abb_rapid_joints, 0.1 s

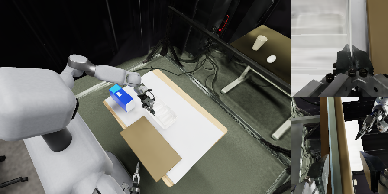R joints -56 32 -67 88 -43 -25 73, 200 -127 9, 73 68 0, 0 0 100, 43. L joints -7 -44 62 -84 -40 7 45, 488 46 75, 3 -71 -71, -100 0 -5, 3. Camera 100 -319 1100, 36 43 -83, 77 -64 0
T_ROB_R: MoveAbsJ [-56.5,32.1,-67.3,88.1,-42.9,-25.2,72.8], vmax, fine, tool0;
T_ROB_R: g_MoveTo 42.9;
T_ROB_L: MoveAbsJ [-7.4,-44.4,62.3,-83.6,-40.5,6.8,45.2], vmax, fine, tool0;
T_ROB_L: g_MoveTo 2.6;

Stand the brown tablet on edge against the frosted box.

T_ROB_R: MoveAbsJ [-56.6,32.1,-67.2,88.1,-43.0,-25.2,72.8], vmax, fine, tool0;
T_ROB_R: g_MoveTo 44.2;
T_ROB_L: MoveAbsJ [-7.3,-44.6,62.2,-83.3,-40.7,7.1,45.8], vmax, fine, tool0;
T_ROB_L: g_MoveTo 30.3;
